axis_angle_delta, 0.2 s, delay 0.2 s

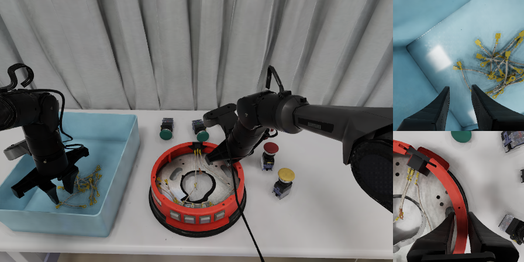R 452 -102 62, 32 12 -94, 47 -88 5, 18. L 358 287 55, -13 7 -99, 84 -53 -15, 30. Camera -2 -16 552, 75 0 -66, -1 -100 -1

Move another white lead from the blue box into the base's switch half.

right position: -0.3 -0.2 -0.5; rotation: 0.08 0.70 -0.71 1.8; gripper: 1.3
left position: 0.6 -0.6 -2.3; rotation: 0.00 -0.39 -0.92 1.5; gripper: 3.0
